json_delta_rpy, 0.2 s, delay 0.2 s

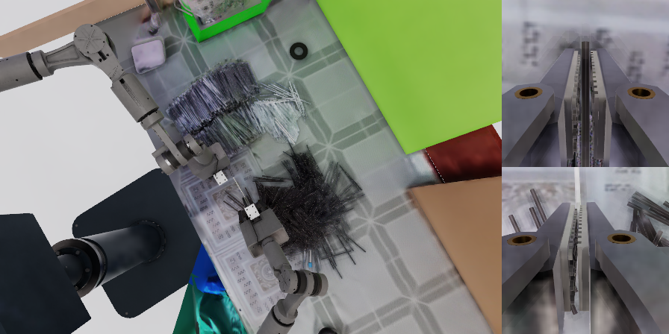R 452 -105 91, 4 55 -83, 100 -7 0, 1. L 426 14 22, 1 -15 -99, -100 0 -1, 5. Camera 466 -110 1049, 5 9 -99, 84 -54 -1

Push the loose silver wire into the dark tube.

{"right": {"position": {"x": -3.4, "y": -1.7, "z": -6.9}, "rotation": {"roll": -0.1, "pitch": 0.1, "yaw": 0.1}, "grip": 0.00}, "left": {"grip": 0.00}}
